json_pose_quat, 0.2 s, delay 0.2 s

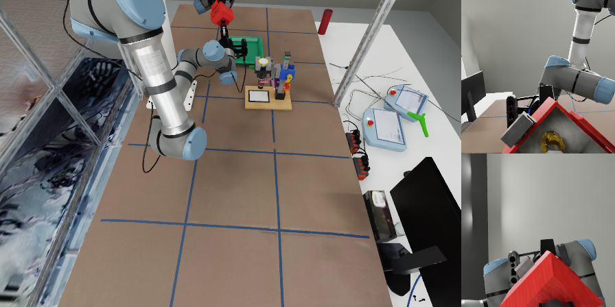R 310 43 420, -14 96 25, 5 26 -96, 23. L 296 127 440, 15 -96 -23, -98 -12 -14, 29. Camera 410 -1103 1005, -3 57 -82, 100 6 1
{"right": {"position": [0.310, 0.043, 0.420], "rotation": [0.790, -0.609, -0.072, 0.022], "gripper": 0.023}, "left": {"position": [0.296, 0.127, 0.440], "rotation": [0.368, 0.559, -0.552, 0.497], "gripper": 0.029}}

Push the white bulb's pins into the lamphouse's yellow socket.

{"right": {"position": [0.309, 0.043, 0.420], "gripper": 0.000}, "left": {"position": [0.293, 0.127, 0.442], "rotation": [0.341, 0.583, -0.543, 0.499], "gripper": 0.000}}
